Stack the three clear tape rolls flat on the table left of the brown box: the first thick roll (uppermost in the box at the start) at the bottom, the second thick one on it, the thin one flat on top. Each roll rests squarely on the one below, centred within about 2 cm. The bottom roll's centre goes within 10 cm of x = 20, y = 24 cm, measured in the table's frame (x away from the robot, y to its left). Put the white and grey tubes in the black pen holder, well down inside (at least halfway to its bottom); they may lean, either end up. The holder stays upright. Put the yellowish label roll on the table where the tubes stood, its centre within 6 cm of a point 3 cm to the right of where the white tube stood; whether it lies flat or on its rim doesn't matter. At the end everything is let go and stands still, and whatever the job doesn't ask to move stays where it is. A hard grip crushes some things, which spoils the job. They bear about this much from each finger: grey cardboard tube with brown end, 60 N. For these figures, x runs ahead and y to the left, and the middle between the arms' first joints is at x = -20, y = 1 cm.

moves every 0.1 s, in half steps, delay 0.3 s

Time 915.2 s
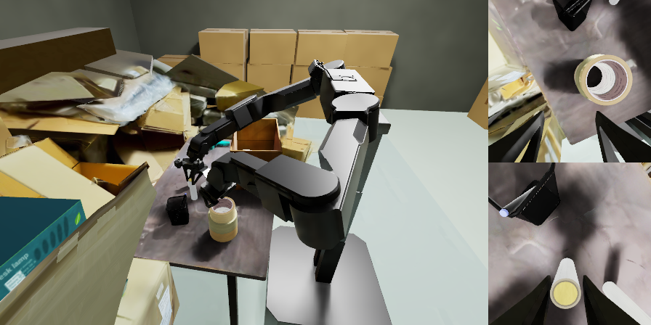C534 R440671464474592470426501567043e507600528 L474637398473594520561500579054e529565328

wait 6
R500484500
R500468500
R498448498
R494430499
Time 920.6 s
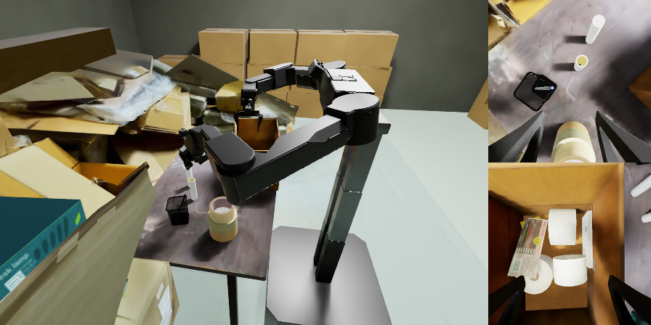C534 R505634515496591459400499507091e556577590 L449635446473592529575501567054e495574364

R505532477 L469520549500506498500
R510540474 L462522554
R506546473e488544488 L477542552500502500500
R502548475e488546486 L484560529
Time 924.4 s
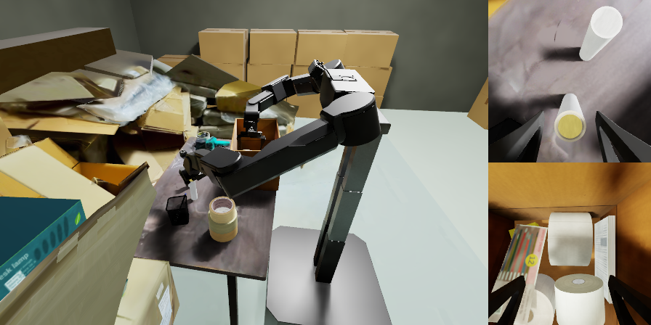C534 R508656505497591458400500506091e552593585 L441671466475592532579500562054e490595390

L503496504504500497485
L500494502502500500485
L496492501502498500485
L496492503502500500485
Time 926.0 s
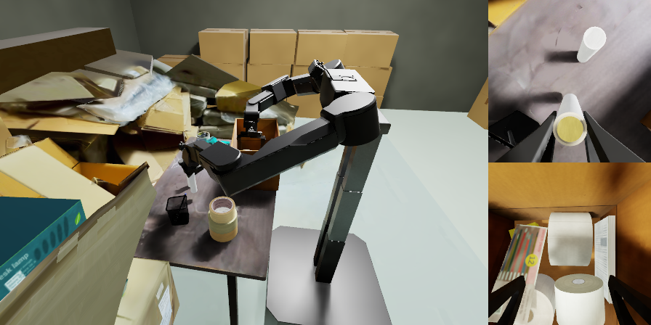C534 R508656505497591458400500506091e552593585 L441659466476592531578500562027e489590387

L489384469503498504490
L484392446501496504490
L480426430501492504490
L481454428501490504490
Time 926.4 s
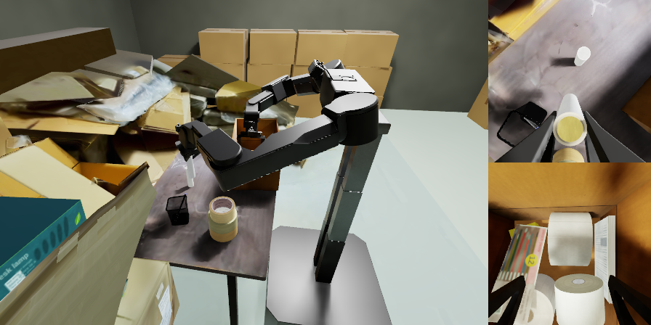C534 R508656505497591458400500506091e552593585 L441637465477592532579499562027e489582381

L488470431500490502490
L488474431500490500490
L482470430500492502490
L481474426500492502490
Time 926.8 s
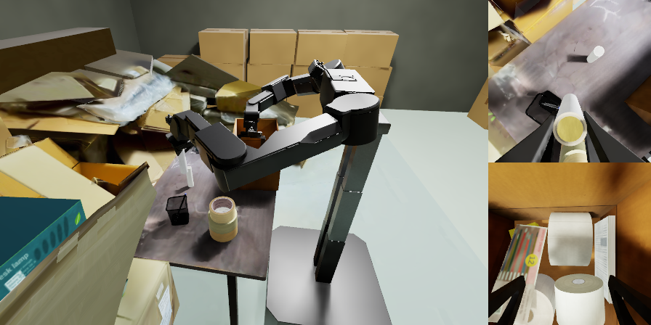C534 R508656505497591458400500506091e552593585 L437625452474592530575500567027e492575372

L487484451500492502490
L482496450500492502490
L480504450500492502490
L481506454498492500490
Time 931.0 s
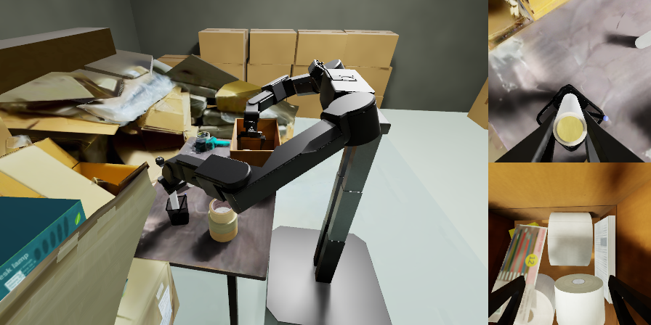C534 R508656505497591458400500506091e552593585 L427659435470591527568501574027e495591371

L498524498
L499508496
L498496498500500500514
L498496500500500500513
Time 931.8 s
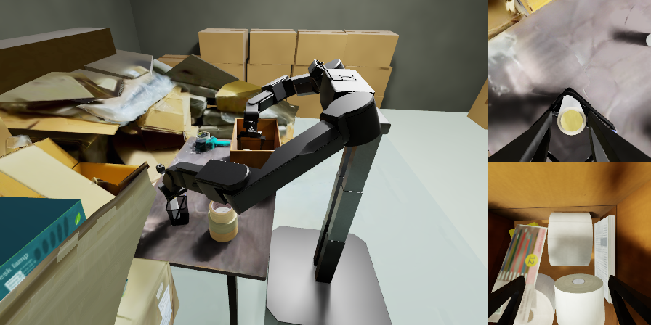C534 R508656505497591458400500506091e552593585 L426667436470591527567500574038e494595374

hold
L500470502
L500440502
L507400521505500503500
L513378532505500505500e506470471
L532380552505502505500e503478479
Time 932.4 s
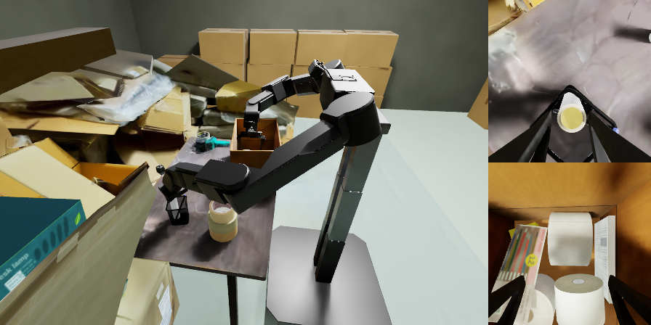C534 R508656505497591458400500506091e552593585 L427667435472592526567500574039e494594373

L543390570505502505500
L547400588505504503500
L540404595505502505500
L527432603505506505521
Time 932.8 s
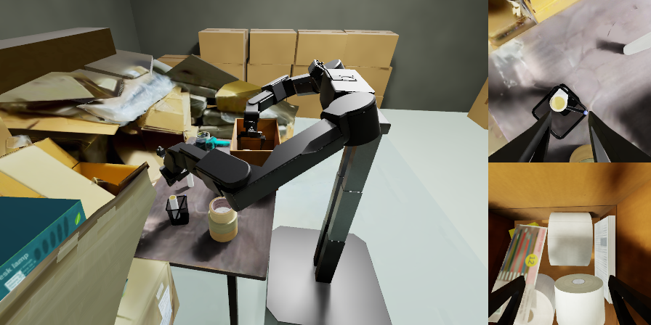C534 R508656505497591458400500506091e552593585 L431649441471593524564500577039e494589371

L517456601505510503521
L504474582502504502513
L494482543
L486494541
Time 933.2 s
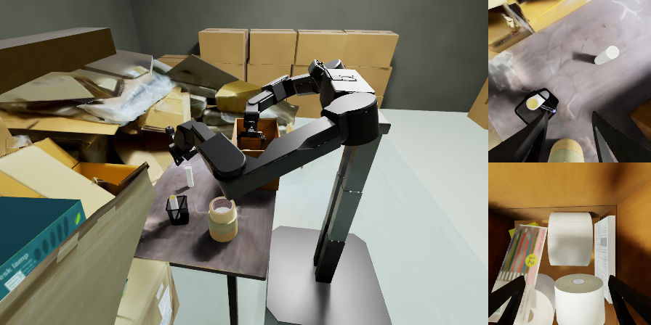C534 R508656505497591458400500506091e552593585 L437635457470592525565500576052e491586377

L479506550500500502500
L475512564
L487504550
L482508543
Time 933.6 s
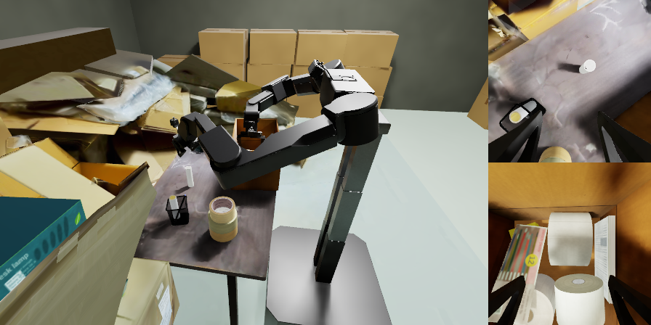C534 R508656505497591458400500506091e552593585 L437634469471592527566499575059e488586387

L474516544498500502500
L471522549
L485536549
L486548528
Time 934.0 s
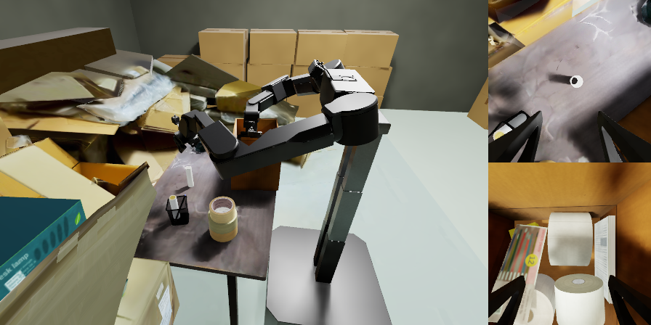C534 R508656505497591458400500506091e552593585 L435637480471592528567499574059e486587399

L488544502
L495550491
L497546490
L499546490
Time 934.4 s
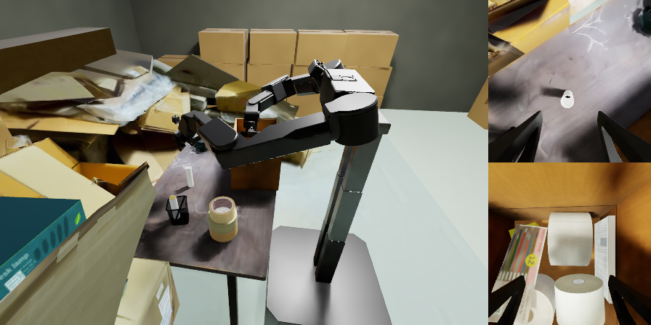C534 R508656505497591458400500506091e552593585 L433642490470591529568500573059e486588410

L501540496e507528503
L504532499
L505524503
L500518500
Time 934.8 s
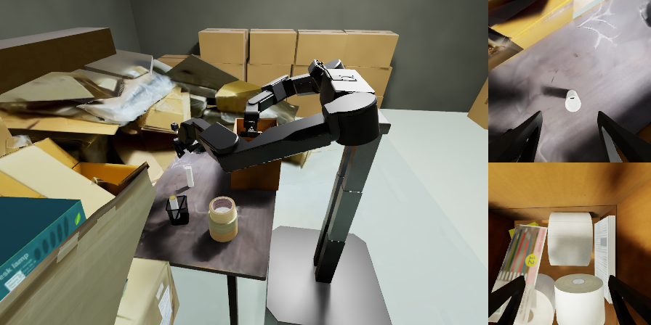C534 R508656505497591458400500506091e552593585 L431649488469591527567501574059e487591410

L500512498
L502516498
L502518500
L500520500
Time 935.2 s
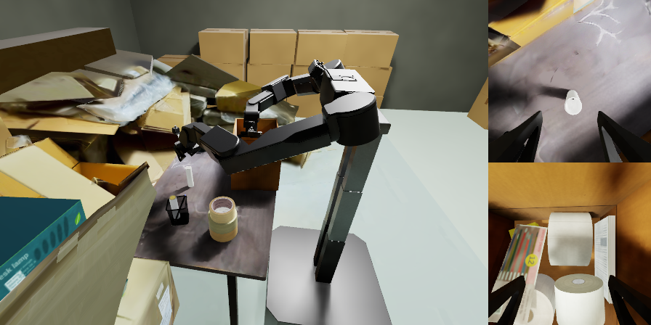C534 R508656505497591458400500506091e552593585 L431653488469591526567501574059e488594411

L502514500
L502508500
L502504498
L502504498
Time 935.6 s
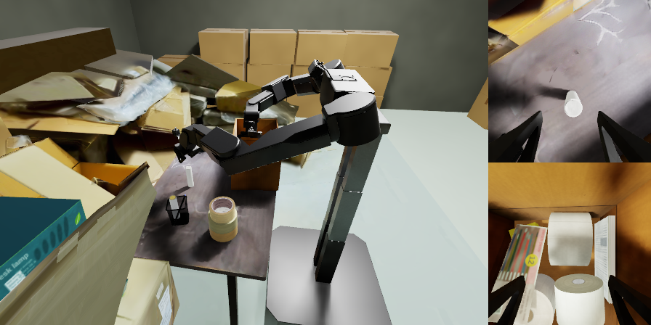C534 R508656505497591458400500506091e552593585 L431655488470591527567500574059e488595412

L502504498
L502504498
L502504498
hold
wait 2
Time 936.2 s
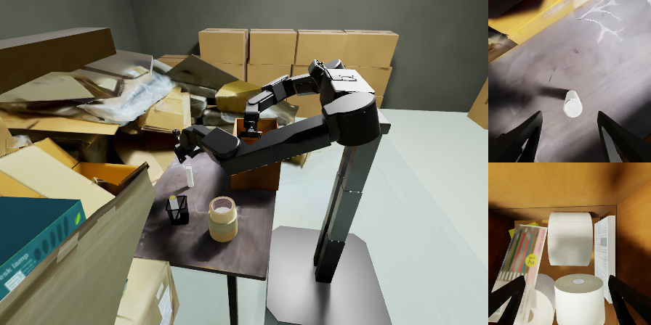C534 R508656505497591458400500506091e552593585 L432656488470592527567500574059e488595412

hold
R498524488 L501518504
R496546476 L503536506
R501560467 L504548501
R503556463499500496500 L506546501
R504550473 L502540500
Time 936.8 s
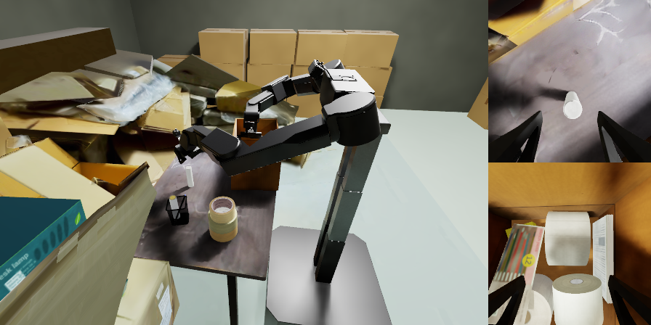C534 R507658505496591459400498507091e552594585 L431658489469591528567500574059e489596412

R505548477 L500542500
R507546477 L502544498
R507546477 L504542497
R508532483 L501528496
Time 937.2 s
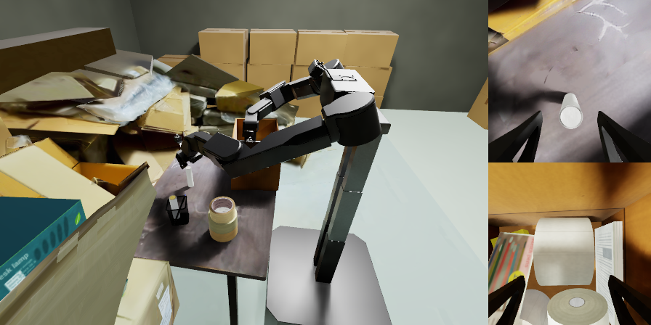C534 R506667500496591459400499508091e549600581 L432665489469591528567499574059e490600414

R506518489 L500514498
R505508495500498498490 L500504500498502500490
R505506493500498498490 L500502502498502502490
R503506495500498500481 L500502502498502502481
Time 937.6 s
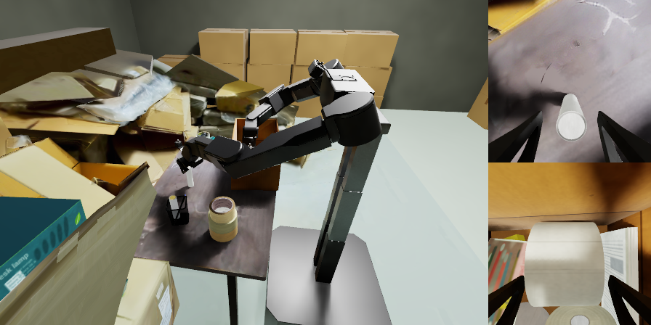C534 R506673498496591459400500508091e547604578 L432671489470591528566499575059e491602416

R505504493500498500481 L502502502498502500481
R505504495500500498481 L500500502500500500481
R503502493500500498481 L500498502500500500481
R503504493500500500490 L500500500500500500482
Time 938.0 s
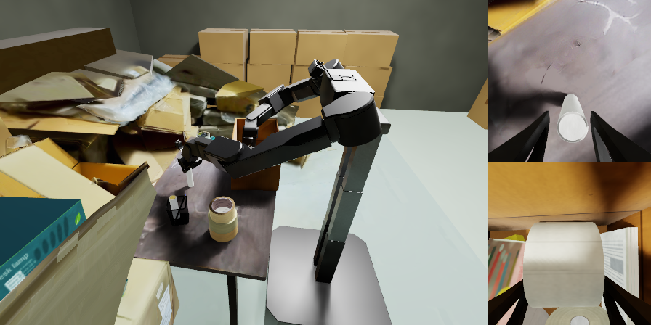C534 R506674498496591459400500508071e547604578 L432671489470591527567500574038e491602417

R503502493498500500490 L500498500500500500483
R503502493498498498490 L500500500500500500483
R503504495 L498500500500500500490
R503504495 L500500500500500500490
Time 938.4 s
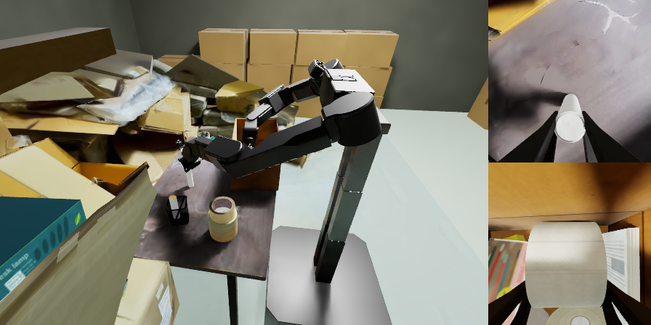C534 R506674498496591459400500508068e547604578 L432671489470591527567500574025e491602417

R504482499 L498476498500500500490
R505460503 L500452500
R503430506 L500422502
R495404509497498507490e514462524 L492396503
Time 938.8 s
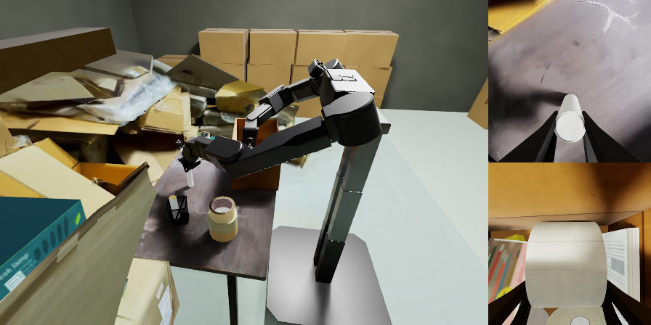C534 R506674498497591459400500508068e547604578 L432671489470592527567500574025e490601416

R485374518498500510490e519448534 L488378502505500503490
R479356521496500511490 L493370505505500503490e487462470
R474348526496498515490 L496364503507504505490e489462467
R472350528498500514490 L498366498509502503490
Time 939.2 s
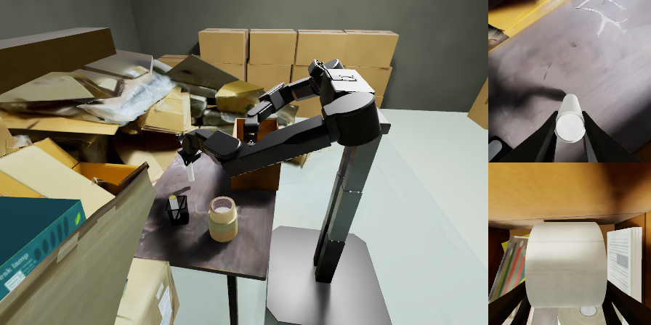C534 R510666498502592460400506508068e548600580 L433660489471593525567501574025e489597413

R476356532498500512490 L496378460505500503490
R478360532498500512490 L495386438505500505490
R474376530498500512490 L500424421505500503490
R474390526498500512490 L501452423
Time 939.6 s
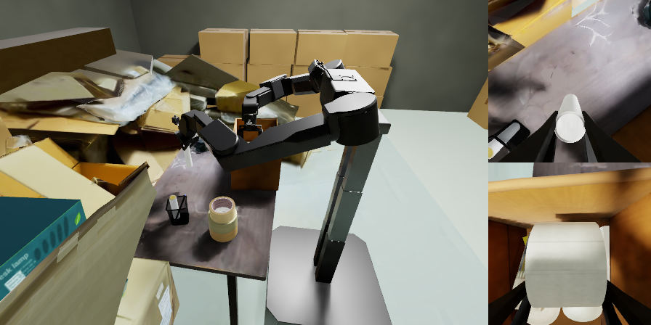C534 R508643502502591459400506508068e549589584 L434638488472592525567501574025e487590407

R475400524499502510490 L508466430
R477428522499504510490 L506474459
R464438517499510510490 L505478455e508478446
R454442517499514506490 L508482442e511474436
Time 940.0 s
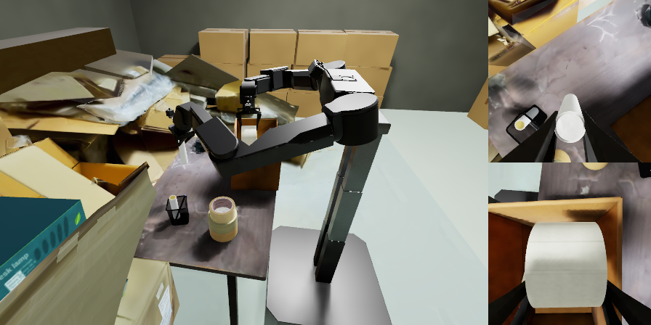C534 R506623506502591459400505505068e550579587 L433626472470592525566501575025e487584393

R441428513499516510490e490442498 L504476420499502506490
R454442507498512510490e494442499 L497480438
R453458499499512508490 L505482449
R445476496500520502490 L510480448
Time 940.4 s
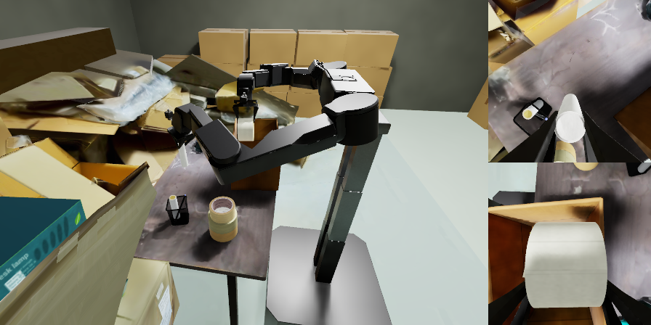C534 R500616508499592460401504512068e549575587 L434624463471592527567500574025e488582384

R428472492501524504490 L510480432
R448464493499514506490 L499484439e520474446
R447466496499514508490e478462485 L502482445e519472453
R433472496501522506490e471460480 L507480440
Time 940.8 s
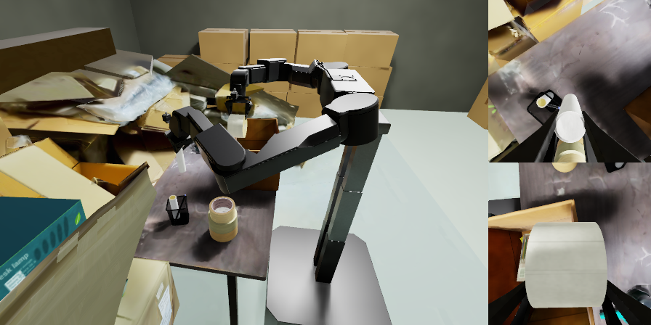C534 R490613508494592462404504526068e544568584 L435622450470592526568501574025e492580373

R417470496505524505490 L510476432
R442470492499514508490 L499482439
R443472494499514508490 L499488456
R429472498501522506490 L505494463
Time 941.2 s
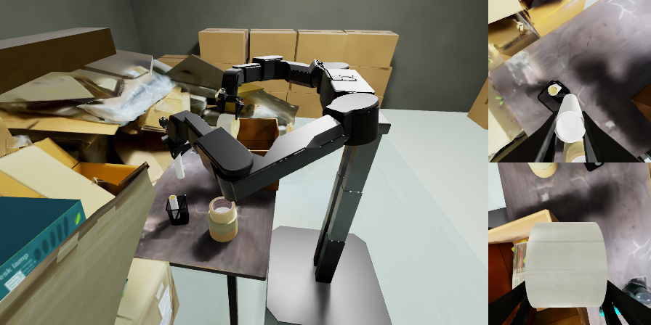C534 R481613507490593465407504537068e539566581 L436622441471592526568500574025e495577365

R412470493503526506490e458468464 L505500451
R411466487501524508490e458464460 L496516460e518496473
R412464493503526508490 L496536486e503506495
R417468498501526508490 L497546507
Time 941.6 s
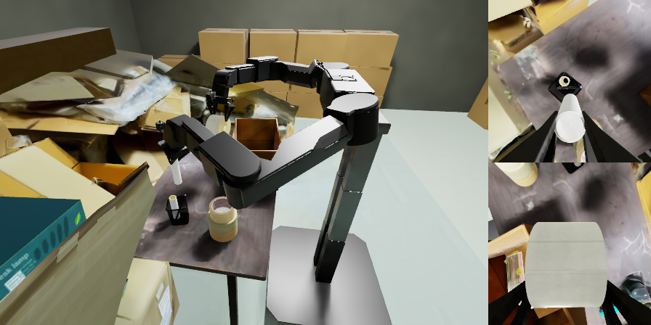C534 R470614505487594468413504549068e532565576 L436621432470592526568501573025e499576358

R420482496501528506490 L498538510
R422492493501532506490 L497532505
R438492493501524506490 L496520501
R454510491501508506490 L496516501
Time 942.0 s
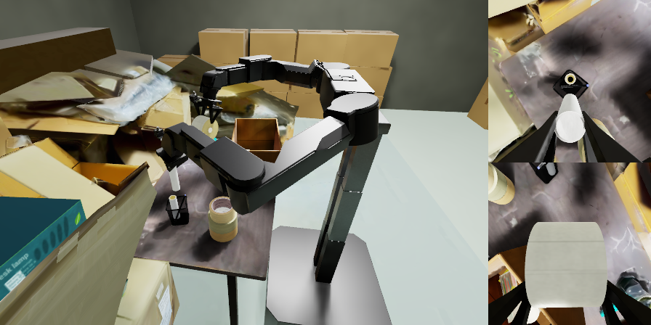C534 R456614503482595473423503564068e524563568 L435626429469591527567501574025e500576356

R456532492 L498516502
R455548495 L498520502
R465552495 L500514502
R473548496 L500510500
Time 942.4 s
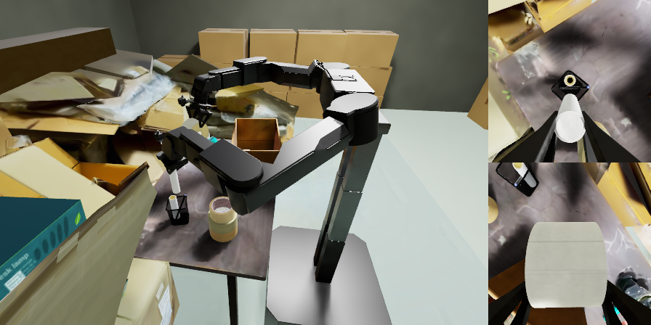C534 R445619501477595478431500573068e518564561 L434629429469591527567500574025e500578357

R475548498 L500504500
R482522499 L500504500
R483524496 L500504500
R479528495497500507490 L500504498
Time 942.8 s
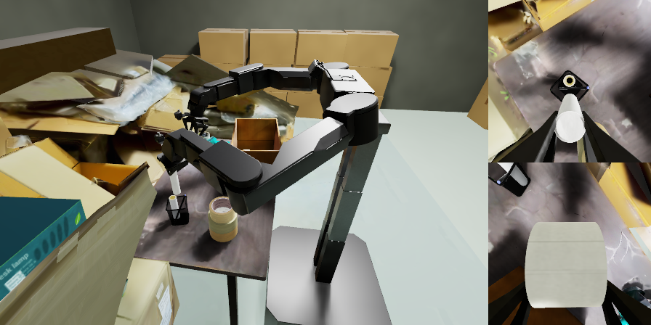C534 R441633499477595478432501573068e514571555 L434631430469591527567500574025e499579357

R479540495
R487552496
R486546500
R484520502e499524492
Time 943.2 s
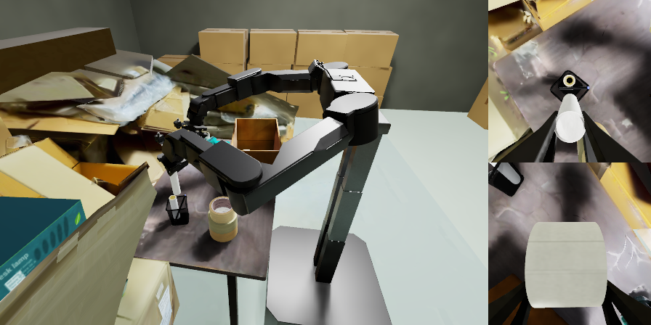C534 R439643498477595478432500573068e512576552 L434631430469591527567500574025e499579357

R484508502e501520496
R484502498493504505490
R481500497495502507490
R483496494497500507490
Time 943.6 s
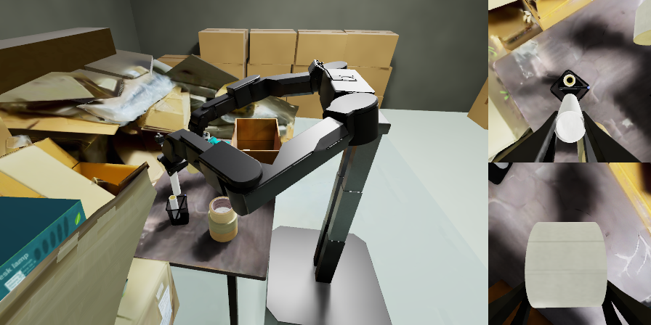C534 R439656498478595479432500573068e511583548 L434632430469591527567500574025e499579357

R483492494497500505490
R483490496497500505490
R486490498497500505490
R488486500497500507490
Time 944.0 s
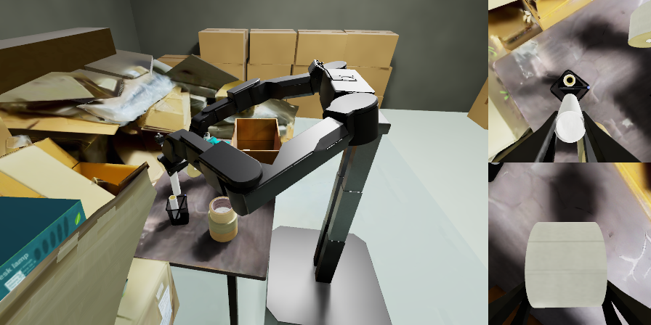C534 R439661498478595479432501574068e511587547 L434632430469591527567500574025e499579357

R486488500499500506490
R488490500
R488492498
R488488498
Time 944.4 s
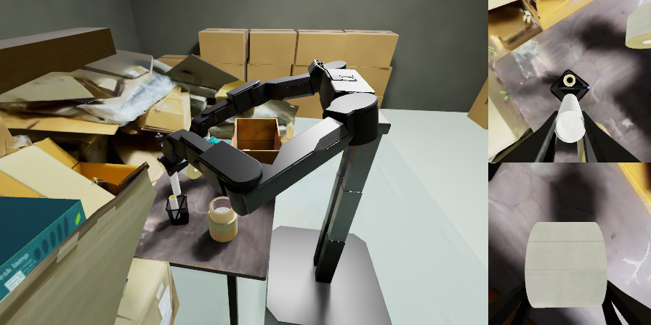C534 R439664498477595478432501574068e511588546 L434632430469591527567500574025e499579357

R488482498
R486476498
R486474498
R486474498
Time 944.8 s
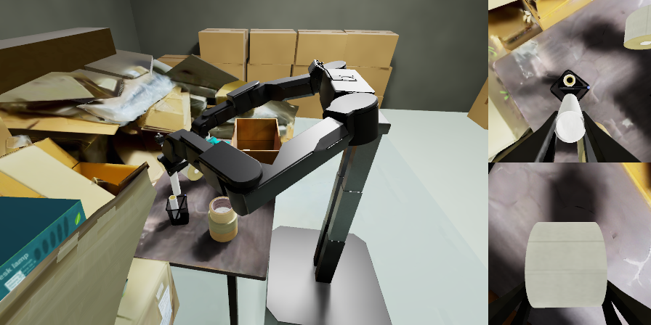C534 R439666498478595479433501574068e511589546 L434632430469591527567500574025e499579357

R486474498
R486474498
R486476500
R488478500
R492486501
R496496503
hold
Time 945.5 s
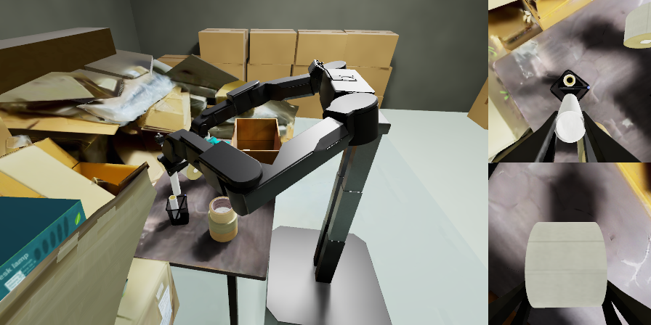C534 R438664498476595478432500574068e510588546 L434632430469591527567500574025e499579357

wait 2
R501510504494494503490 L500522500
R501518508491490507490 L500542500
R503534518489488508490 L504560499
R508550527485484508490 L507562503500502498490
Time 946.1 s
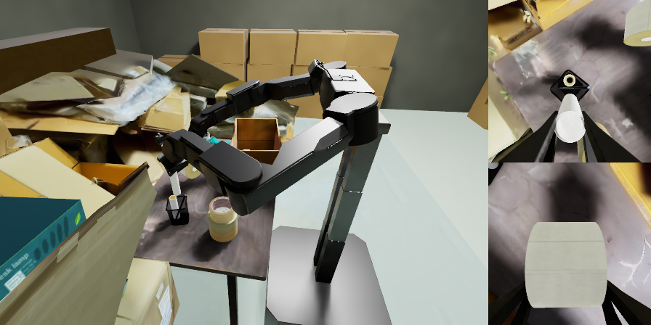C534 R437663497475594476431500572068e510588546 L434632430469591527567501574025e499580357

R510554537489490506490 L507560503
R510548541494496503490 L508558499
R507542533 L508556499
R509542523 L508556499e505534505
